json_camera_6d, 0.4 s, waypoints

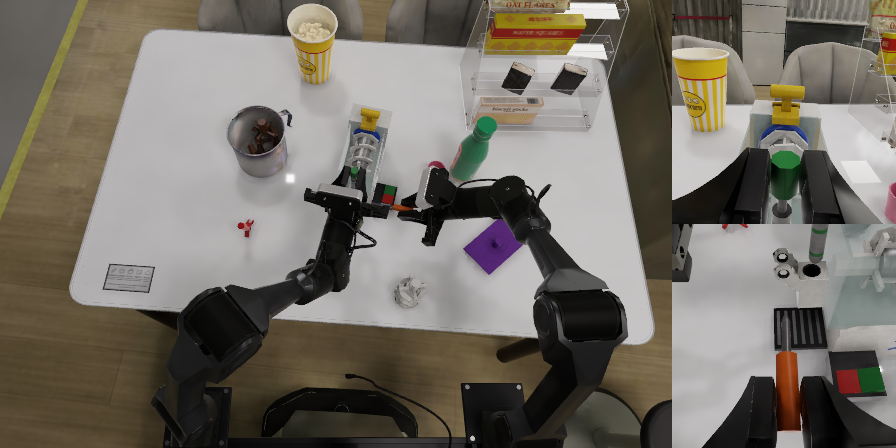R 144 -29 933, -74 6 67, 26 -89 37, 11. L 34 -95 898, 23 -87 44, 97 22 -8, 14. Camera 978, 1 -38 -92
{"right": {"position": [0.144, -0.029, 0.933], "rotation": [-0.614, -0.453, -0.647, 0.264, -0.890, 0.372], "gripper": 0.011}, "left": {"position": [0.034, -0.095, 0.898], "rotation": [0.029, -0.442, -0.897, 0.973, 0.220, -0.076], "gripper": 0.014}}

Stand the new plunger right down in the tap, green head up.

{"right": {"position": [0.144, -0.029, 0.933], "rotation": [-0.614, -0.453, -0.647, 0.264, -0.890, 0.372], "gripper": 0.000}, "left": {"position": [0.035, -0.092, 0.905], "rotation": [0.039, -0.448, -0.893, 0.972, 0.224, -0.070], "gripper": 0.000}}
